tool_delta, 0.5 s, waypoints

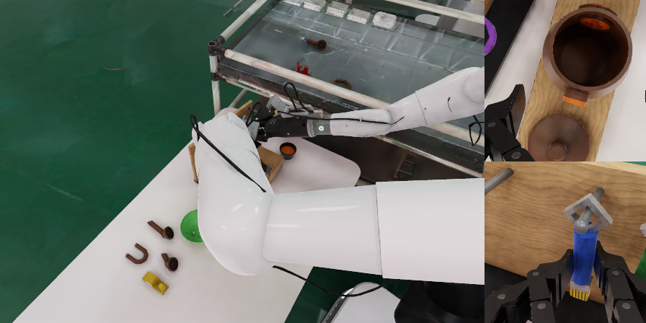R 12 797 752, -85 40 33, 37 1 93, 16. L 17 778 562, 13 88 46, 97 -1 -25, 89. Camera 928, 0 79 61, 100 0 0

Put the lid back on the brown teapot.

R501501501500499500514 L450485477503496496479
